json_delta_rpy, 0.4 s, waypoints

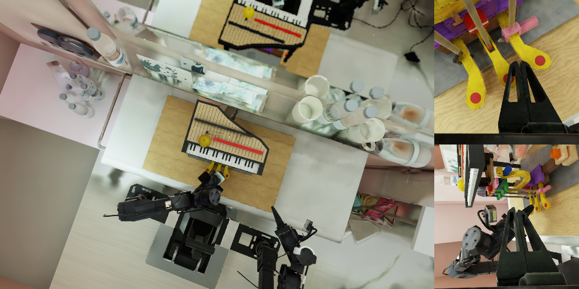R 234 -215 303, 69 67 -28, -5 -35 -94, 0. L 277 13 151, 64 -32 -70, -44 -90 0, 0. Camera 329 46 1296, 6 2 -100, 36 -93 0

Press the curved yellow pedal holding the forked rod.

{"right": {"position": {"x": 0.1, "y": 0.0, "z": 0.1}}, "left": {"position": {"x": -0.8, "y": -28.1, "z": -13.6}, "rotation": {"roll": 0.1, "pitch": -0.1, "yaw": -0.3}}}
